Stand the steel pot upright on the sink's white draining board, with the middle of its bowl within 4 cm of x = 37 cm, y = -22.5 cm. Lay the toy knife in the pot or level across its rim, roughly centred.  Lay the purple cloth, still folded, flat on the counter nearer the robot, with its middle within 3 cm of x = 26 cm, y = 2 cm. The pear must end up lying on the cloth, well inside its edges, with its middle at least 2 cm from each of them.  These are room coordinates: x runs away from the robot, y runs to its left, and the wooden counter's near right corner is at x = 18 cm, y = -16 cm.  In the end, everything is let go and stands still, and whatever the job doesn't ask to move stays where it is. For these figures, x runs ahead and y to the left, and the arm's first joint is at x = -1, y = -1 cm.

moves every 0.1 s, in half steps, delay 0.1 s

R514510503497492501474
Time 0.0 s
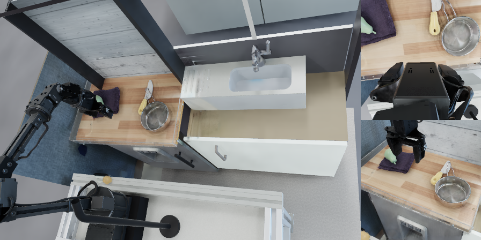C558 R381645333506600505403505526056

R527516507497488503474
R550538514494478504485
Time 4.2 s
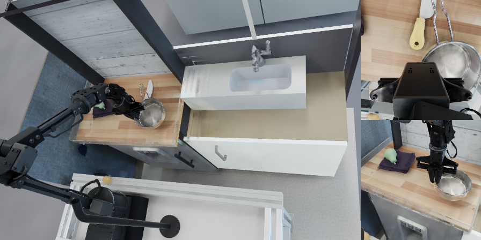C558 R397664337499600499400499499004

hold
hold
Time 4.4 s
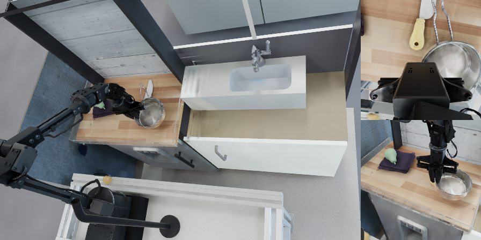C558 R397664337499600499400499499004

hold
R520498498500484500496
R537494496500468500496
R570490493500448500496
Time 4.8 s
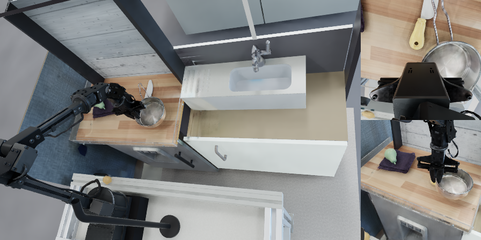C558 R399663337499600499401499489004

R594490493500432500496
R608490494500430500496
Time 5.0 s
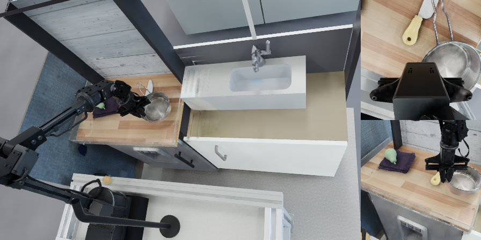C558 R405661337500600501406500465004

R613494493497428501496
R613496499497426501496
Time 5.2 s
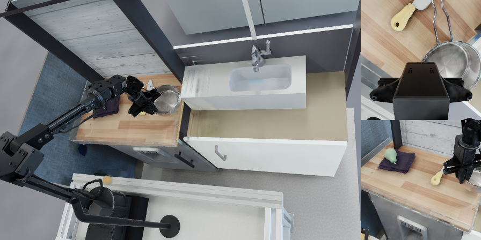C558 R416659337500600501421501439004

R611498505497426501496
R607504514497426501496
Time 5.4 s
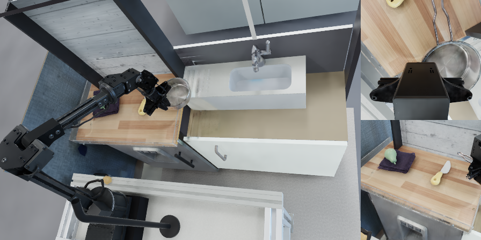C558 R426658338500600501442501419004

R606506525497426501496
R589522536497432501496
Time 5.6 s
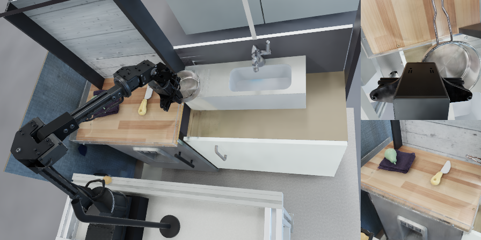C558 R437656341501600501468501405004

R572534542499440502496
R541552527497466503496
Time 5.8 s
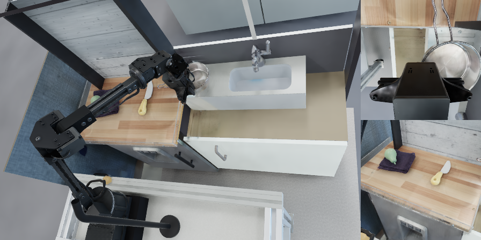C558 R445657345501600502492502400004

R519566513497492503496
R506554500
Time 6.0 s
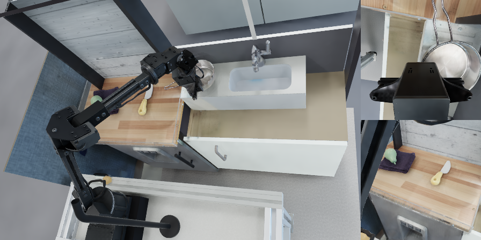C558 R448662347500600501502501400004

R506534500
R503520499501500498526
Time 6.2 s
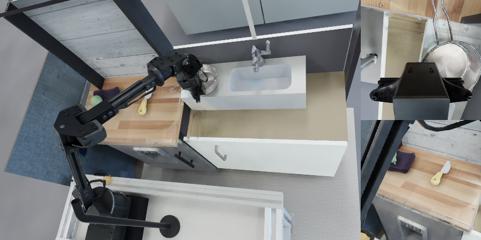C558 R449666347499600499502499400004

R500512500500500500526
R501510498500500500519
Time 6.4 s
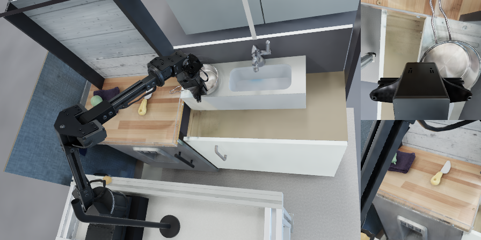C558 R449666348500600501502501400018

R501510498
R499510497
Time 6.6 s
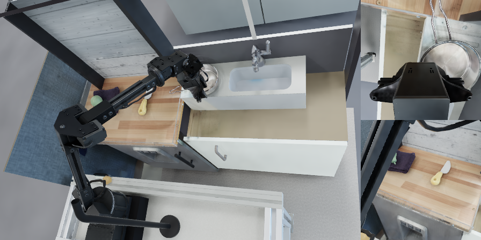C558 R449666348500600501502501400029

R501510498
R499510497
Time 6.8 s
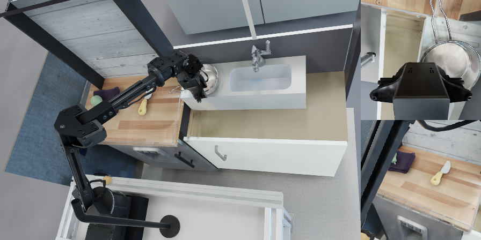C558 R449666348500600501502501400029

R501506498
R500506500
